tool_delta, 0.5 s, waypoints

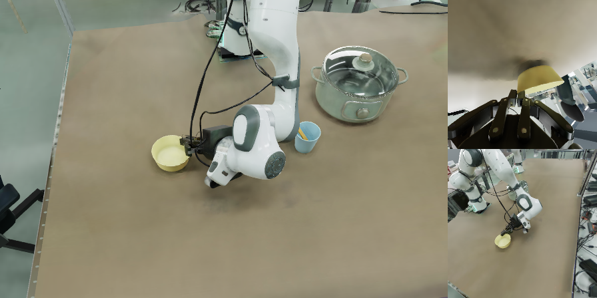R -110 932 678, -64 51 57, -76 -31 -57, 2. Camera 989, 0 82 57, 100 0 0

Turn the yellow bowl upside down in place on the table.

R482563482484495570498
